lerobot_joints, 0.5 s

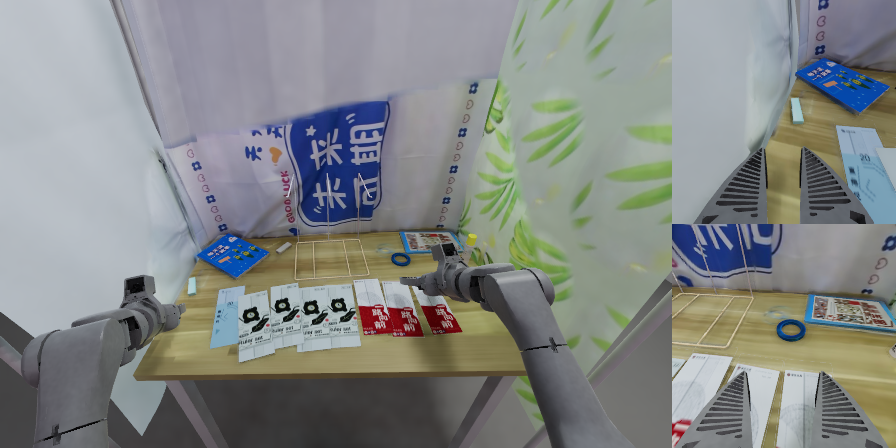R joints -43 -13 -1 -109 4 -66 15, 664 -228 57, 74 16 -66, 21 -98 0, 91. L joints 58 2 -25 -127 -5 72 -1, 536 468 59, 70 27 -66, 36 -93 0, 46. Base. Camera 48 23 650, 84 0 -54, 0 -100 0
{"right_j1.pos": -43.0, "right_j2.pos": -12.8, "right_j3.pos": -0.8, "right_j4.pos": -109.0, "right_j5.pos": 3.7, "right_j6.pos": -65.7, "right_j7.pos": 14.7, "right_grip.pos": 76, "left_j1.pos": 57.6, "left_j2.pos": 1.7, "left_j3.pos": -24.6, "left_j4.pos": -127.1, "left_j5.pos": -5.1, "left_j6.pos": 71.7, "left_j7.pos": -0.5, "left_grip.pos": 38, "forward.pos": 0.0, "left.pos": 0.0, "turn_left.pos": 0.0}

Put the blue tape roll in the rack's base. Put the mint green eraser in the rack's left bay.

{"right_j1.pos": -43.0, "right_j2.pos": -12.8, "right_j3.pos": -0.8, "right_j4.pos": -108.9, "right_j5.pos": 3.7, "right_j6.pos": -65.7, "right_j7.pos": 14.7, "right_grip.pos": 75, "left_j1.pos": 57.6, "left_j2.pos": 1.7, "left_j3.pos": -24.6, "left_j4.pos": -127.1, "left_j5.pos": -5.1, "left_j6.pos": 71.7, "left_j7.pos": -0.5, "left_grip.pos": 38, "forward.pos": 24.4, "left.pos": -0.9, "turn_left.pos": 0.2}
